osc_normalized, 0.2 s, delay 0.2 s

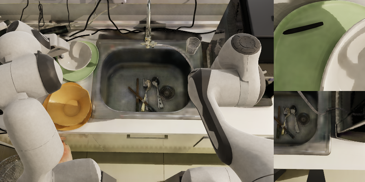R 328 -252 551, 5 -2 -100, 2 -100 3, 78. L 590 420 275, 6 -34 -94, 17 -92 35, 31. Camera -27 3 1343, 38 2 -92, 2 -100 -1

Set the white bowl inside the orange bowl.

[0.000, 0.000, 0.000, 0.000, 0.000, 0.000, -1.00, 0.000, 0.000, 0.000, 0.000, 0.000, 0.000, 1.00]
